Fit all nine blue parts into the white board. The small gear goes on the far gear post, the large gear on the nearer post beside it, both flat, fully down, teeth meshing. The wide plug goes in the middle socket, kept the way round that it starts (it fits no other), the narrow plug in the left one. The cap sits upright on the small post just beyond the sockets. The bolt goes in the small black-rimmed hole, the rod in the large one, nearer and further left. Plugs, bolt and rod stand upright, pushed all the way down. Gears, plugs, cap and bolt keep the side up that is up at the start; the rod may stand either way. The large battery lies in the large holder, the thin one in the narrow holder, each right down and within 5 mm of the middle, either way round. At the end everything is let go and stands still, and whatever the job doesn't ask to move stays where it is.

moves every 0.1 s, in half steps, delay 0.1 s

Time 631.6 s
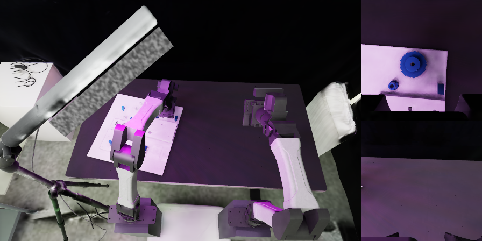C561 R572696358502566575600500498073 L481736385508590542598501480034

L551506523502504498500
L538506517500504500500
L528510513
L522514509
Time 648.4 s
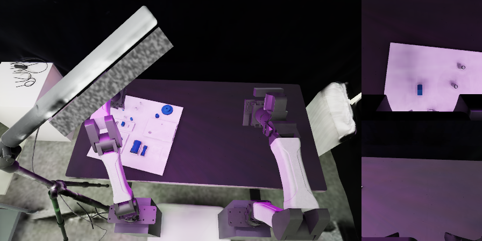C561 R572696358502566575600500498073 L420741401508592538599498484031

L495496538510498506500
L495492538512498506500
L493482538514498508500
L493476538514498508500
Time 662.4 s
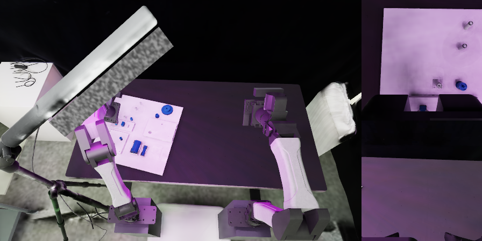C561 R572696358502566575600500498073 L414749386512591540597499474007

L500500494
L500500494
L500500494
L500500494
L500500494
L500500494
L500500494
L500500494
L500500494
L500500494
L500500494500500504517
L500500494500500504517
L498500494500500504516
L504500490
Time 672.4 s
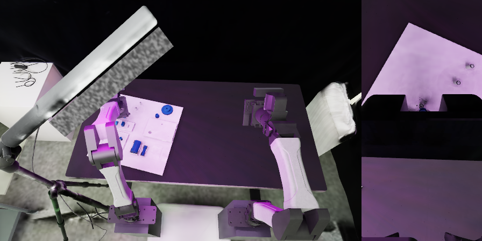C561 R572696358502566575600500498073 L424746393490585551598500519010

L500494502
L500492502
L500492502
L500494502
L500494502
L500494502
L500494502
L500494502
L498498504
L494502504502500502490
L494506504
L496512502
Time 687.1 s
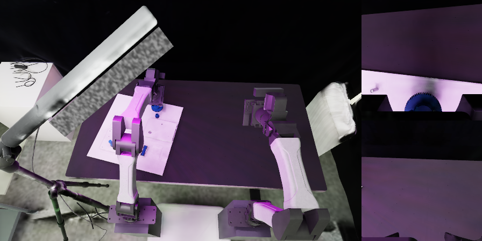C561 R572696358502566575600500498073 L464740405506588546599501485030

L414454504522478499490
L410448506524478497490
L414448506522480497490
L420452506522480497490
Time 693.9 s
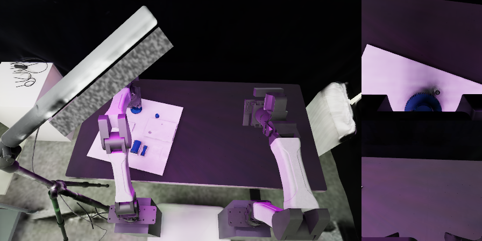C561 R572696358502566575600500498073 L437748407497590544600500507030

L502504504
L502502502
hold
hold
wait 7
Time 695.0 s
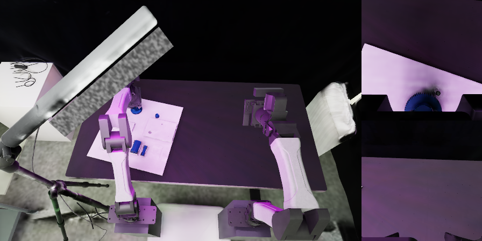C561 R572696358502566575600500498073 L437749407497590543600501506030

L500502502500500500523
L500502502500500500523
L500502502500500500519
L506502502
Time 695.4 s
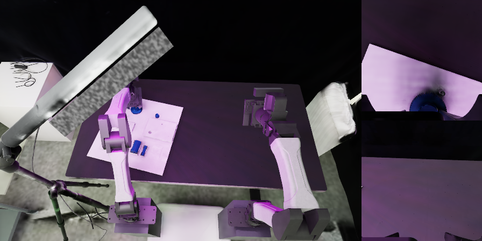C561 R572696358502566575600500498073 L435749407495590543600502507053

L510502502
L508502502
L508502502
L506502502
L506468508504500498500
L506432514508500498500
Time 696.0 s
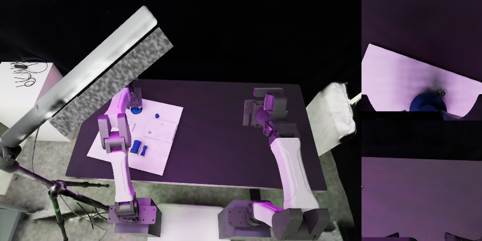C561 R572696358502566575600500498073 L435749407496590542600502507053

L520412507510502498500
L532396507516506500500
L552418491516512500494
L567426478518516500494
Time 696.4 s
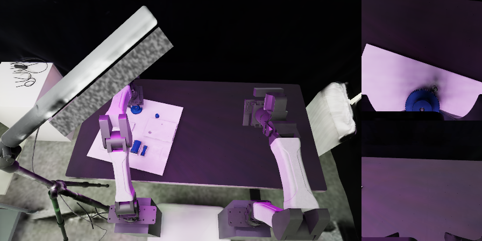C561 R572696358502566575600500498073 L438745406497592540600501504050

L571432468518518500500
L573438462516520498500
L573446462516520498500
L563448466516518500500
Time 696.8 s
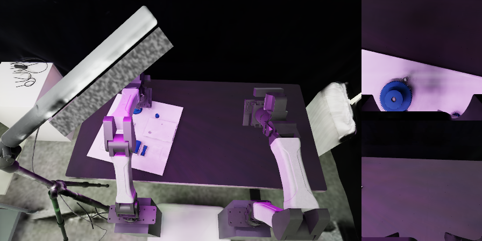C561 R572696358502566575600500498073 L451743402502590544600500494046

L555450470516514500493
L543452477516512500493
L533456479516508500500
L522456485514506500500
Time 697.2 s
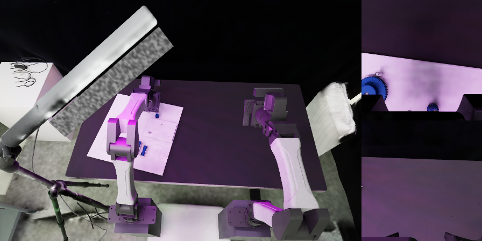C561 R572696358502566575600500498073 L462744397507589546599500486038

L512460490512502500500
L504464494512500500500
L498466496512498500500
L498466496510498500500
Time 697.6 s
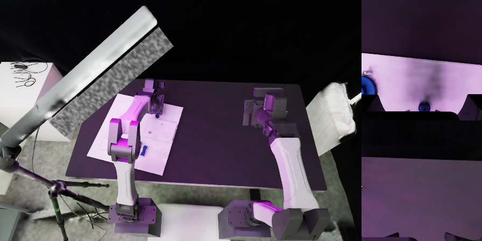C561 R572696358502566575600500498073 L465746395508589546599500483040

L500466498510498500500
L500468498510498500500
L500472496508498502500
L498470496508498502500
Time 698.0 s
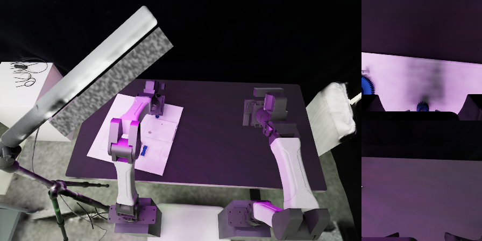C561 R572696358502566575600500498073 L466747395508589546599500483040

L496468498508498502500
L494468498508498500500
L494468498508498500500
L494468498508498500500
L492468498508498500500
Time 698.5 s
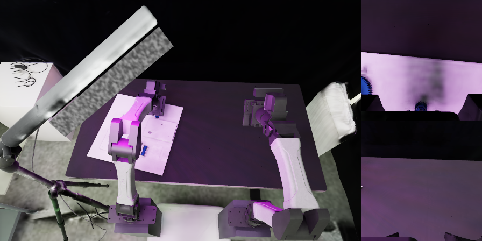C561 R572696358502566575600500498073 L466748394508589545598500482040

L492466500510498500500
L494464504510498500500
L494474504506498500500
L494490502
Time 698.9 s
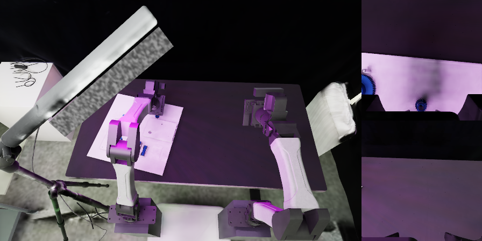C561 R572696358502566575600500498073 L466744394509587549598500482040

L496504500
L498506500
L498506500
L498506500
L500506500
L500504500
L500504500
L500504502
L500504502
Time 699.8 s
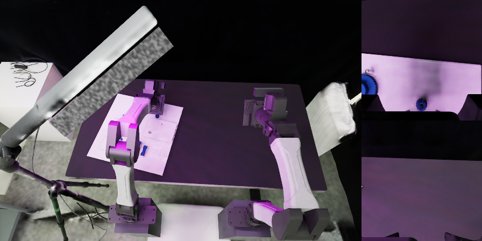C561 R572696358502566575600500498073 L466743394508587549599500483040

L500504502
L498512506
L496518508
L494522510500498500500
L494524512
L494520510
L494520508
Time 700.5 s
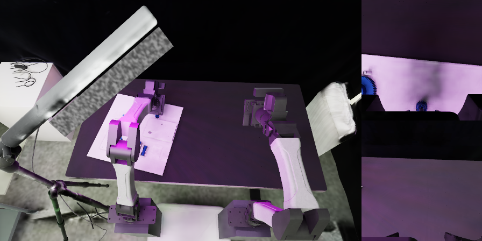C561 R572696358502566575600500498073 L466744395508587549599500483040

L494522506
L494522506
L494524502
L492522500
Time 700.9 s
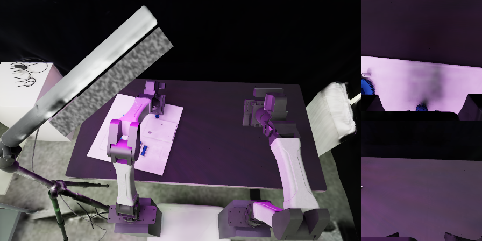C561 R572696358502566575600500498073 L466745396508586550599500483040

L492522498
L492522496
L492520496
L494520496
L494520496
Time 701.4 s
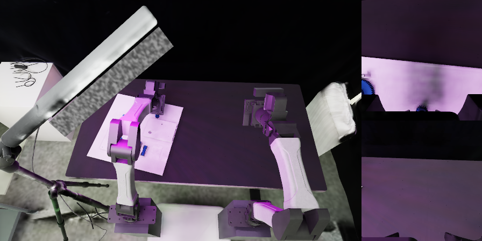C561 R572696358502566575600500498073 L466746397508586550599500483040

L494518494
L496516492
L498510494
L500504498
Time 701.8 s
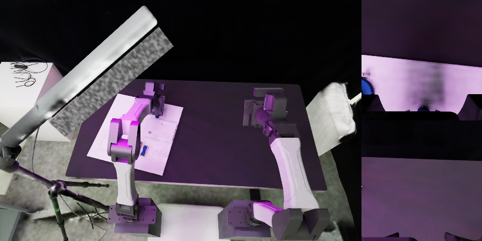C561 R572696358502566575600500498073 L465748396508587550599500484040

hold
hold
hold
L500500500500500500460
L500500500500500500460
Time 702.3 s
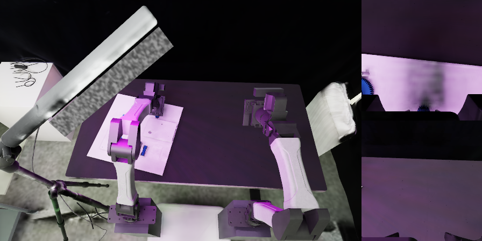C561 R572696358502566575600500498073 L465748396508587549599500484032

L500500500500500500476
L500500500500500500488
L500500500500500500488
L500500500500500500488
L502466506504500500490
L502434514508500500490
L489410522512498500490
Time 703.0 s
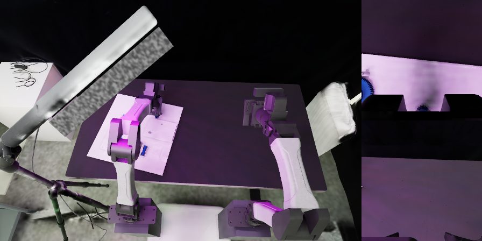C561 R572696358502566575600500498073 L465748395508587548599500484012

L477386541520494497490
L456398559528490497490
L440420568530486497490
L444438558526488499490
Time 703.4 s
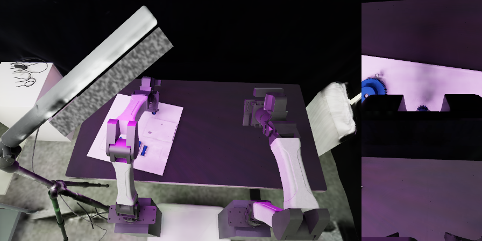C561 R572696358502566575600500498073 L460742399506586551599500488012

L444444560526488499490
L448450561528488499490
L450458559526488499490
L455474545518490500490
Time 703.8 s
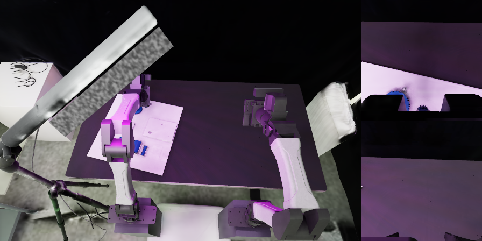C561 R572696358502566575600500498073 L450738407502580561600501496012

L465486537514492500490
L473492533512494500490
L479492527510496500490
L487490520508498500490
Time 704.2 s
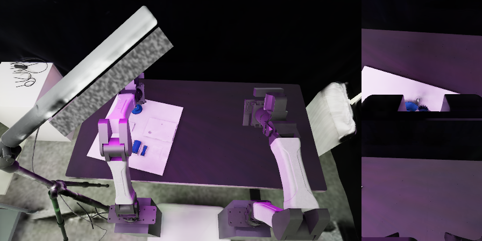C561 R572696358502566575600500498073 L444739412499576565600501501012

L492494514
L498498510
L500506504502500500490
L500514500
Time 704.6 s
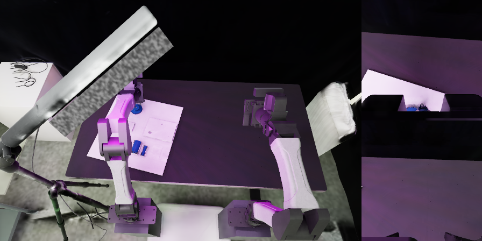C561 R572696358502566575600500498073 L443739414498574568600500502012

L500522496
L500520494
L500512494
L500504498
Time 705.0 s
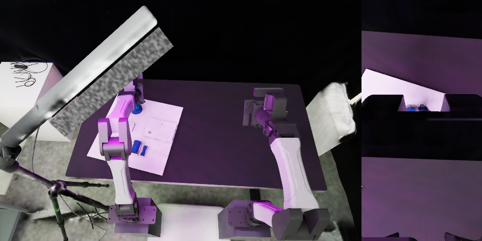C561 R572696358502566575600500498073 L443741414498574567600500502012

hold
hold
L498506502504500500490
L498512504508500500490
L496516500506500500490
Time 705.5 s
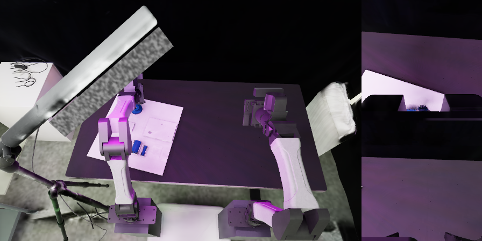C561 R572696358502566575600500498073 L443741414498572569600500502012

L498514496
L498508500
L500506500
L500508500
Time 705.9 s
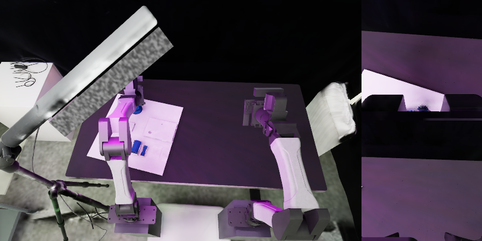C561 R572696358502566575600500498073 L442744415498571571600500503012

L500506498
L500502498
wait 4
L500502500500508500490
L500504502500516500490
L500506504498514500490
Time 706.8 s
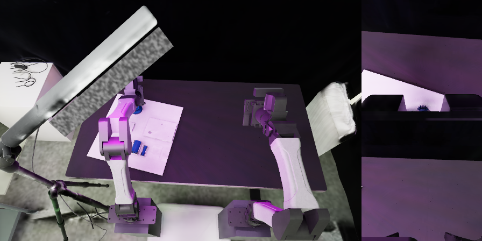C561 R572696358502566575600500498073 L442744415499571571600500502012

L502506504498512502490
L502506506498508502490
L502506508498506502490
L504508510492506502490
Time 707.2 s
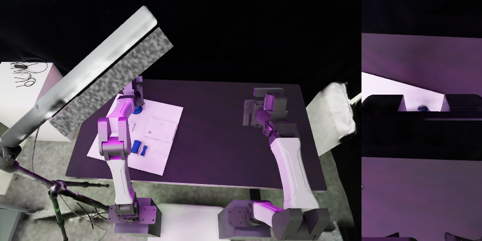C561 R572696358502566575600500498073 L442744415501571571600500498012

L506508508488506502490
L506508508484506502490
L506506508484504502490
L506508508484504502490
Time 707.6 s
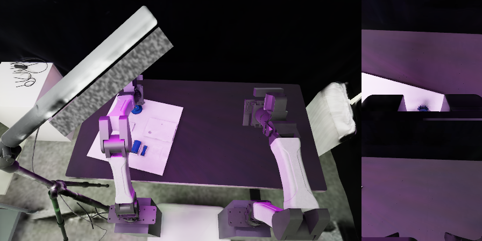C561 R572696358502566575600500498073 L442746416502576565600500498012

L506508506484504504490
L506508506482504504490
L506508506482504504490
L504508504490504504490
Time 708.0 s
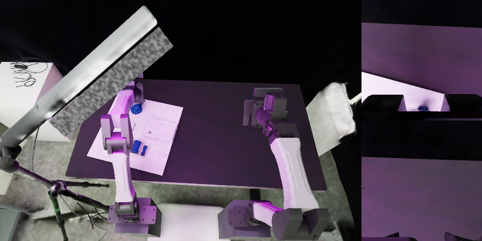C561 R572696358502566575600500498073 L442747416502582557600499498012

L502508504496504504490
L502504502
L502504502
L502504502
L502504502
L502504502
L502504502
hold
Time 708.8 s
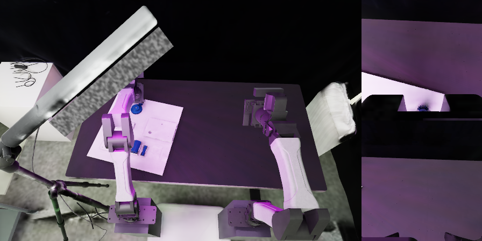C561 R572696358502566575600500498073 L442748416502584555600499497012

hold
hold
hold
hold
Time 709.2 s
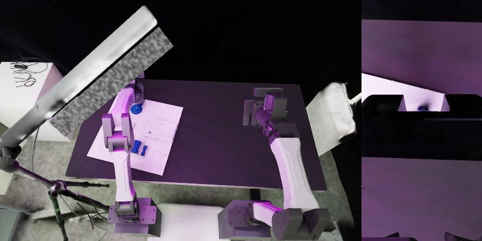C561 R572696358502566575600500498073 L442748416502584554600500496012

hold
hold
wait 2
L500502500500500500518
L500502500500500500518
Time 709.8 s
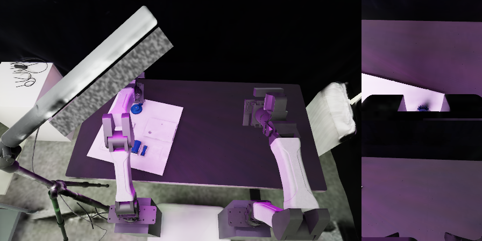C561 R572696358502566575600500498073 L442748416501584554600501496012

L500502500500500500516
L508498500
L510498500
L508500500
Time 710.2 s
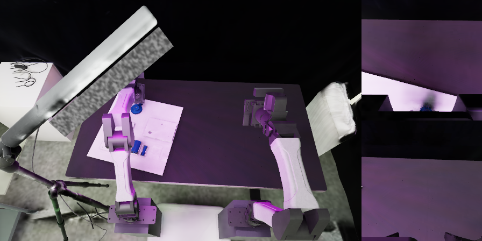C561 R572696358502566575600500498073 L441749416499584554600503497029

L508500500
L508500500
L506460506506500496500
L506422512510500496500
L500390502510500496500
L492364500512498498500
L485370474510498498500
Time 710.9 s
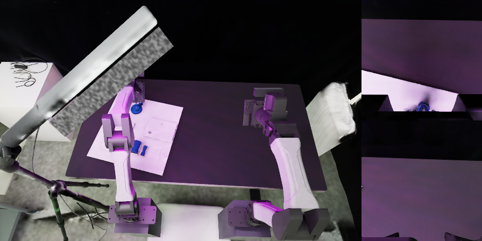C561 R572696358502566575600500498073 L442745414501586551600501496029

L479372457510496500500
L479380451512496500500
L472402435508496502500
L466426421502496502500
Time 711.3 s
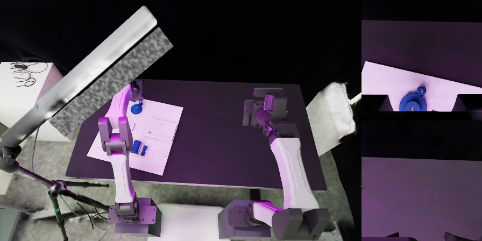C561 R572696358502566575600500498073 L442734408503586550600500495029

L464440413498496502500
L464440411500498502500
L466436411502498504500
L466434411502498504500
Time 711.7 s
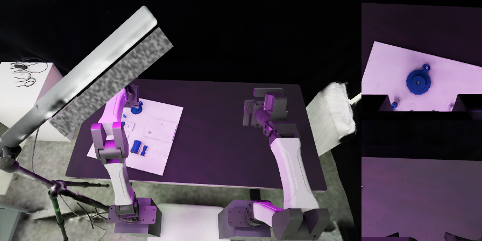C561 R572696358502566575600500498073 L439731395502589545600499497029

L468434413502500504500
L468440411502500504500
L468446411502500504500
L467448409502500504500
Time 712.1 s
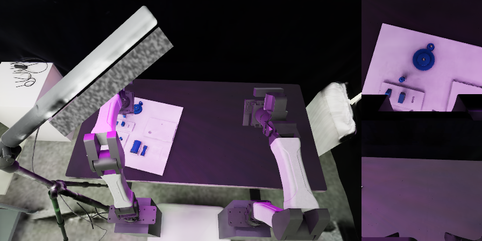C561 R572696358502566575600500498073 L435726382502591542600499497029

L469448409500500504500
L472450413
L478458441504500504500
L481462447
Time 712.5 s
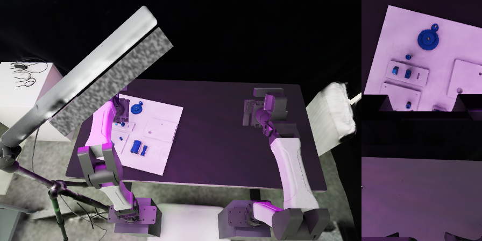C561 R572696358502566575600500498073 L432722369502592539600499498029

L481468449502500504500
L480468443
L481466453504500504500
L485468458506500504500
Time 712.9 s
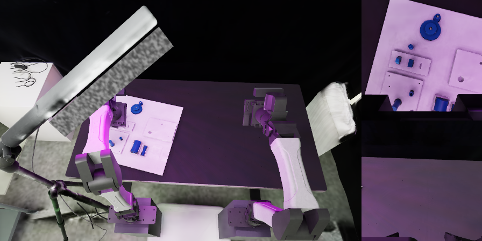C561 R572696358502566575600500498073 L430720362502593536600499498029

L487472466506500504500
L489476466504498504500
L489480466502498504500
L487480466
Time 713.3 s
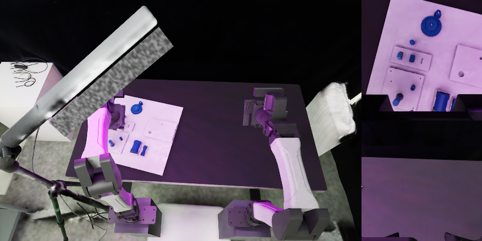C561 R572696358502566575600500498073 L429719359502593536600499497029

L485480466502498504500
L485480466
L487480472
L491478478
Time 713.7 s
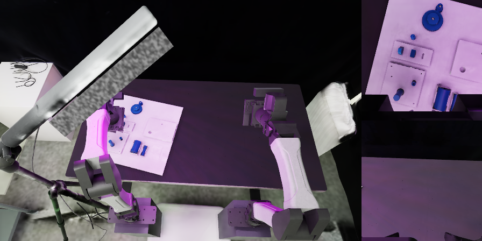C561 R572696358502566575600500498073 L428719357501594534600499498029

L492478482
L492478482
L492478482
L492478482
L494480486
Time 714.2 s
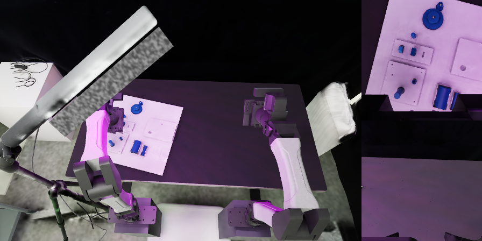C561 R572696358502566575600500498073 L428719356501594534600500498029

L496488492
L496498494
L498502496
hold
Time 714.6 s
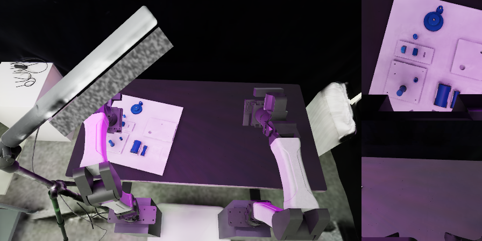C561 R572696358502566575600500498073 L427717354500593537600500498029

hold
hold
hold
hold
